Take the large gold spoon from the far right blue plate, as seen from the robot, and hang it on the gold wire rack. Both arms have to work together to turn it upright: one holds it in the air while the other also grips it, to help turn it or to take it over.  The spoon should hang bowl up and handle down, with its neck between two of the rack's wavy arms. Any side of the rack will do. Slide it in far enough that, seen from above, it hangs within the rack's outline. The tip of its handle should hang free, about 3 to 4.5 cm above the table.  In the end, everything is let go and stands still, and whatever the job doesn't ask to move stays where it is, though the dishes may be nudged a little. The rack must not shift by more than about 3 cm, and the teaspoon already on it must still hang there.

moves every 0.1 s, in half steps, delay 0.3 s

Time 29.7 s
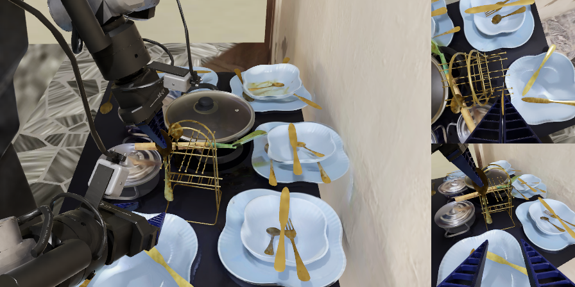C539 R473628367539541582590501457051e381600298 L475623402538592488471499404004e457567472

L504512503500494500497e504476499
L502516502e506468501
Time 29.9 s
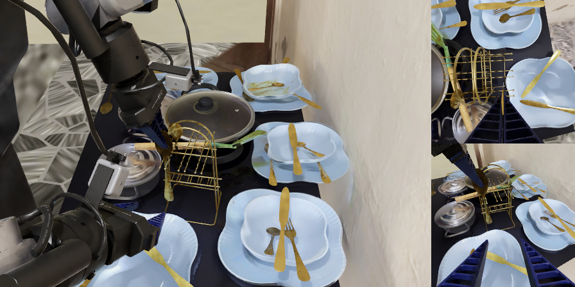C539 R473628367539541582590501457051e381600298 L476624402539592492481499402004e459564471

L507512505
L504508503
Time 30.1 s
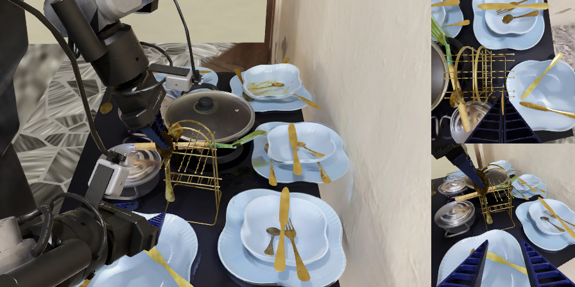C539 R473628367539541582590501457051e381600298 L476625402539592493484499401004e459563470

L504502503
Le502488500
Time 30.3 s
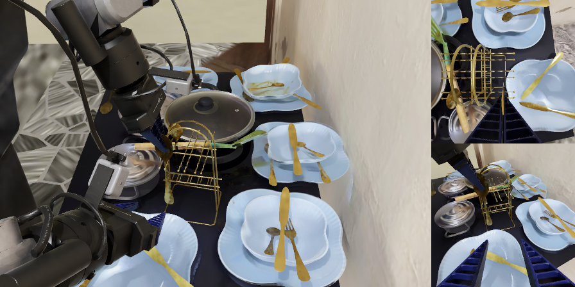C539 R473628367539541582590501457051e381600298 L476626402539592493484499401004e459560470

Le502488500
L504500503
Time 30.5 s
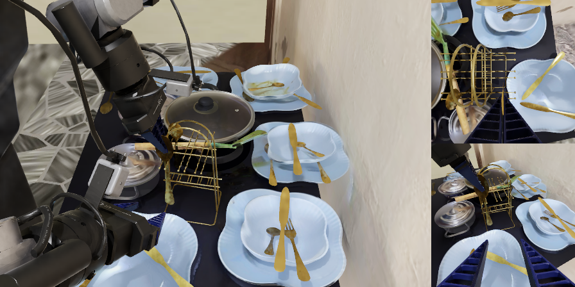C539 R473628367539541582590501457051e381600298 L476627402539592493484500401004e459560470

hold
hold
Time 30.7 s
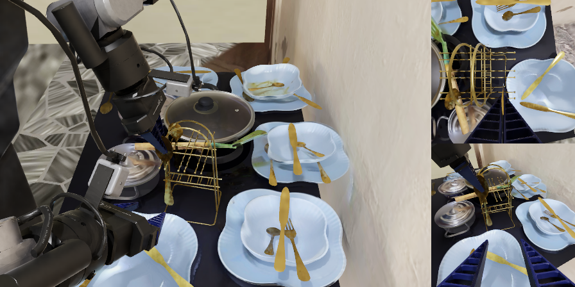C539 R473628367539541582590501457051e381600298 L476627402539592493484499401004e460559470

hold
hold
